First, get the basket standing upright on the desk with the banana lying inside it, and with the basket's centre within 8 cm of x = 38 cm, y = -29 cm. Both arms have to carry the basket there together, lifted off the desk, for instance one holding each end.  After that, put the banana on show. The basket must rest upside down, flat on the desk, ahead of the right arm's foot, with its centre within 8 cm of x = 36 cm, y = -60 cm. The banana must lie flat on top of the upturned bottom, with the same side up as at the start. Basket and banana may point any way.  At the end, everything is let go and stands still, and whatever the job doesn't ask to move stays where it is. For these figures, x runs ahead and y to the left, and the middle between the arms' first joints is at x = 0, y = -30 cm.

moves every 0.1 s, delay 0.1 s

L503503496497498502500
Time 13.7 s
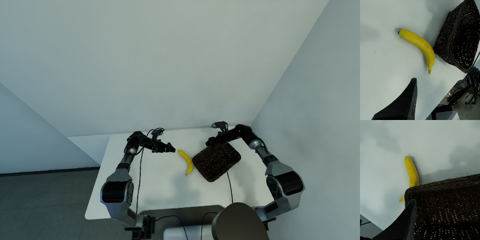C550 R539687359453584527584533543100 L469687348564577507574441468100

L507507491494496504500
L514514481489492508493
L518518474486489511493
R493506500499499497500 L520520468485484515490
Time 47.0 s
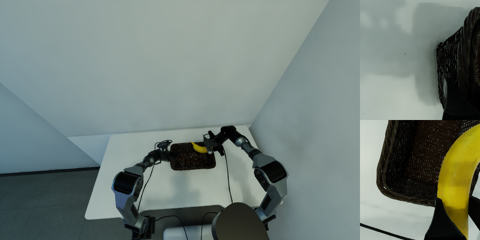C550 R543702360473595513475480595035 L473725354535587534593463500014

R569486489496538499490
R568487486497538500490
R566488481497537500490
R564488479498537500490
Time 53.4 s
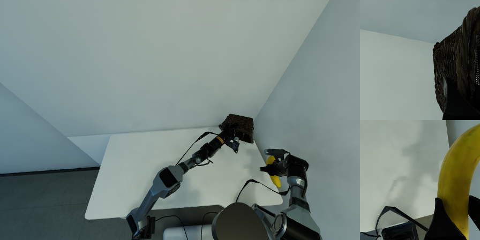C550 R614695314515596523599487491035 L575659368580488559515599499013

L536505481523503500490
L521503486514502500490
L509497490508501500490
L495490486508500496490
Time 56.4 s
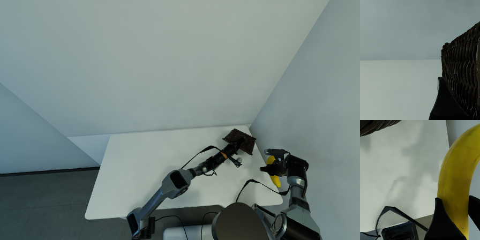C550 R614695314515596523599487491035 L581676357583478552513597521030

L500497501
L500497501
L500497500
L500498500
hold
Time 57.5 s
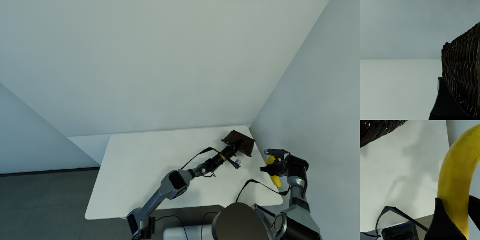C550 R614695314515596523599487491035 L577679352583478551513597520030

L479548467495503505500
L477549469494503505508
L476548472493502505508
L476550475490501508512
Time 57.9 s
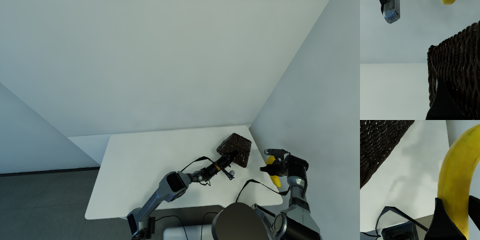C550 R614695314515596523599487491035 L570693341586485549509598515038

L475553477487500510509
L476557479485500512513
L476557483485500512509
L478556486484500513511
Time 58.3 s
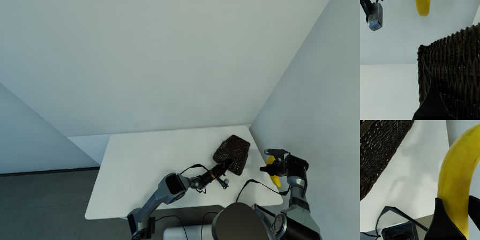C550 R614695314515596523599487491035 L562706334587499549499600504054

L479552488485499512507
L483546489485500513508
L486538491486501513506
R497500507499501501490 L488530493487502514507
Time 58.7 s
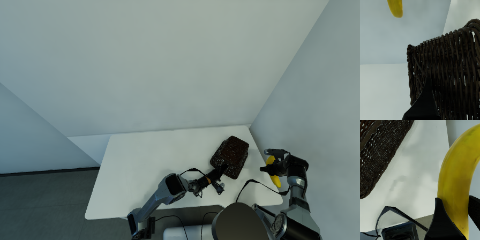C550 R614695314515596523599487491035 L557717330586514549489599491065

R494499515 L489526493488503515500
R485499529499504502490 L490525493490505515505
R479498542499505503490 L490524493491505515500
R469499550500508503490 L489524494492506515500
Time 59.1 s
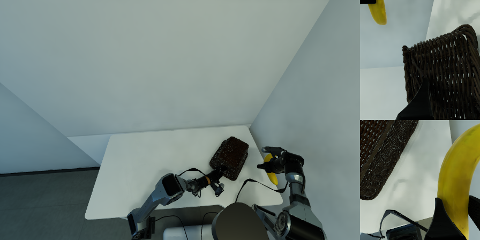C550 R610695321514597521599488489035 L556722328585530543476595482072

R462501554500508502490 L489523494492506516500
R454503552501509501490 L488522494493506516500
R450504550501508500490 L488519495493506516500
R445506544502508500490 L481513490495506514500
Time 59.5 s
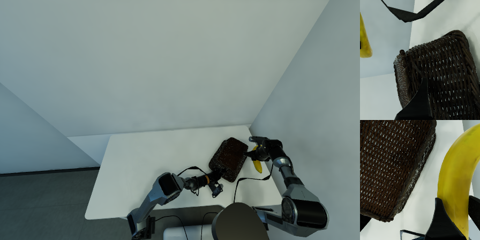C550 R596697337514597519598489481035 L554725325583544534461589478072

R442507539502508500490 L471513484495505513500
R445507531503507500490 L458507475496503511500
R450506525503506500490 L450501470496500509500
R462504518503504500490 L456500475497499507500
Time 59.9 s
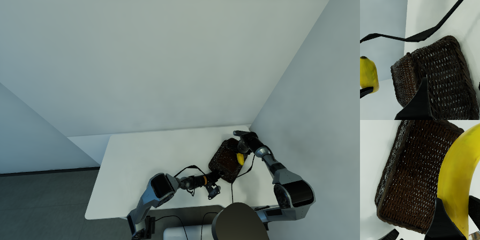C550 R577700348516597520596489475035 L545722319581551529454586479072

R473502513502503500490 L466502481497499505500
R485501508 L479508488497500505500
R493499505 L487511493498500504500
R497499503 L491513496498500504500
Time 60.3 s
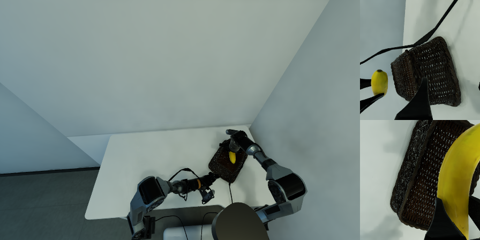C550 R571701350516596521596490473035 L539718315581551529453586478072

R498499503 L492514496498500504500
R498498503 L492514496498500504500
R498499503 L492514496498500504500
R498499503 L492514496498500504500
R498499503 L493514497498500505500
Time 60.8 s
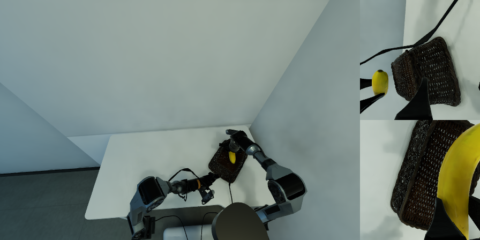C550 R571701350517596521596490472035 L539718315581551529453586478072

R498499503 L493513497498500505500
R498499503 L493513497498500504500
R499499502 L493514497498500505500
R499499502 L493514497498500505500
L493515497498500505500
L493515497498500505500
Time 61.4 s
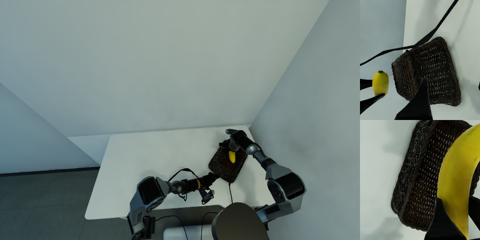C550 R571700351517596521595490472035 L539718315581551529454586478072

L493514497498500505500
L493514497498500505500
R499509500 L493514497498500505500
R498519501499501499490 L493515497498500505500
R498532501498502499490 L493515497498500505500
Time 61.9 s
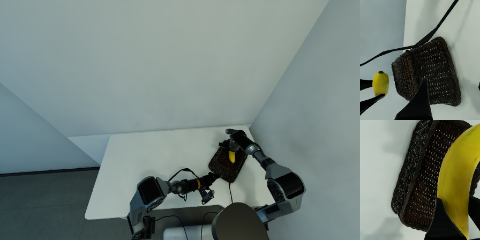C550 R570702351518596521595489471035 L539718315581551529453586478072

R497541502497502499490 L493513497498500504500
R497536502 L493513497498500504500
R498527502 L493513497498500504500
R499515501501500501527 L493513497498500504500
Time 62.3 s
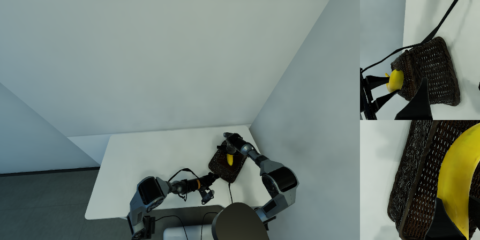C550 R570713351520597517594486470035 L539719315580552529453586478072

R499507500501499501527 L494513497498500504500
R500504500501499501517 L495511498498500503500
R500503499 L496509499499500503500
R500504499 L497508499
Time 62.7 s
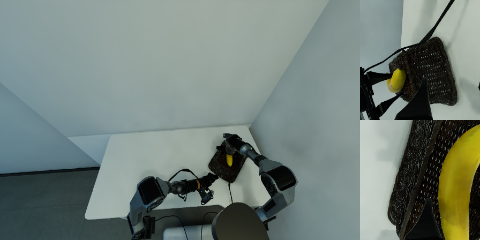C550 R570714351519597518594487470060 L538720314580553529452585478072

R499503498 L497508499
R499503498 L497508499
R500503498 L497507499
R500503499 L497507499
R500503499 L498506499
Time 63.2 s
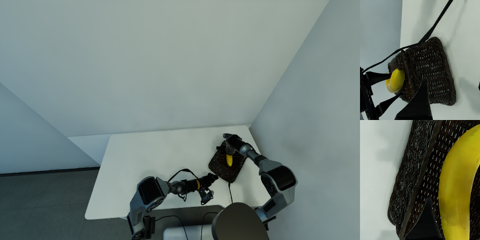C550 R570714351519597518594487470060 L537720314579554529451584477072

R499503499 L498506500
R499503499 L498505499
R500503499 L498505499
R500503499 L499505500
R500502499 L499505500
R499503499 L499505500
R499503499 L499504500
R500503499 L499504500
R500503499 L499503500
R500502499 L499503500
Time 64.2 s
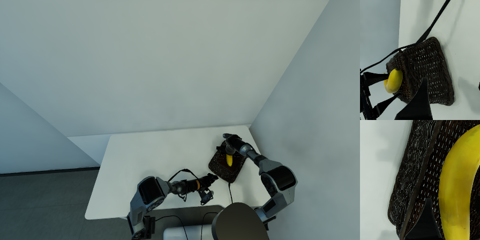C550 R570714351519597518594487470060 L537721314579555529450584477072

R499502499 L499503500
R499503499 L499502500
R499503499 L499502500
R500502499 L499502500
R500503499 L499502500
R500503499 L499502500
R499503499 L499502500
R499503498
R499503499
R499495497
R497488496
R495473490501500501505
R492459486503500501505
R492454479506500502514
R492457474509500503512
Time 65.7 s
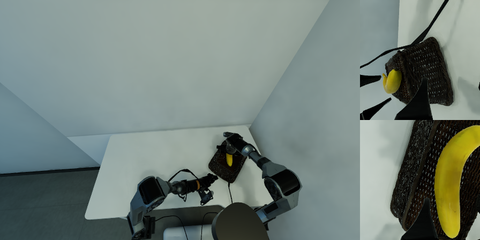C550 R568703348519596522595488470070 L537721314579555528450584477072

R494469477508500503511
R497480480506500502505
R500492487
R502498492
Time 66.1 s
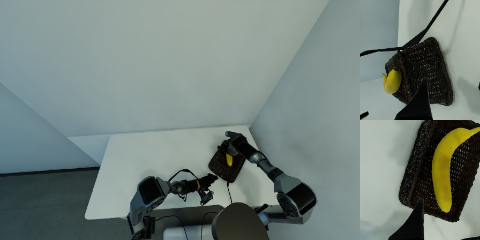C550 R565694343515594531595495470080 L537721314579555528450584477072

R502502495
R502503495
R502502496
R503502496
R502502496
R502502496
R502502496
R502502496
R502502496
R502502496
R502502496
R502502496
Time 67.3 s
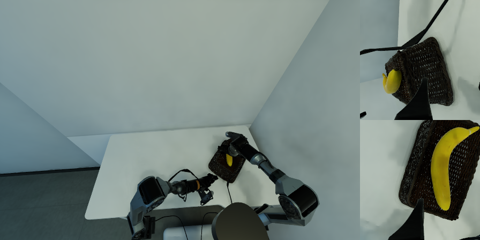C550 R565694343515594530595494470080 L537721314579555528450584477072

R502501497
R501500498
hold
hold
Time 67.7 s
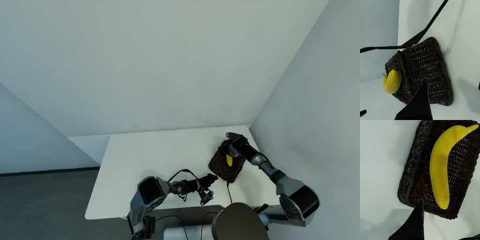C550 R566694342515594530595494470080 L537721314579555528450584477072

hold
hold
hold
hold
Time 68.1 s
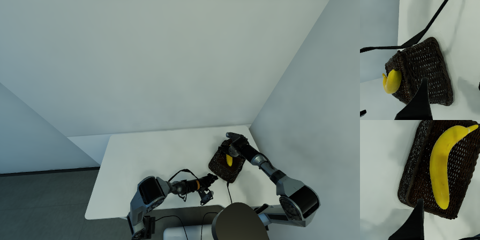C550 R566694342515594530595494470080 L537721314579555528450584477072

hold
hold
hold
hold
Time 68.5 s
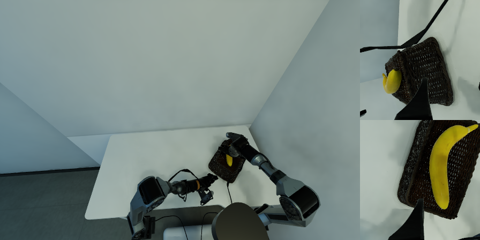C550 R566694342515594530595494470080 L537721314579555528450584477072

hold
hold
hold
hold
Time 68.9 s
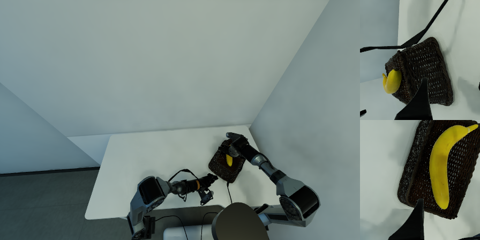C550 R566694342515594530595494470080 L537721314579555528450584477072

done
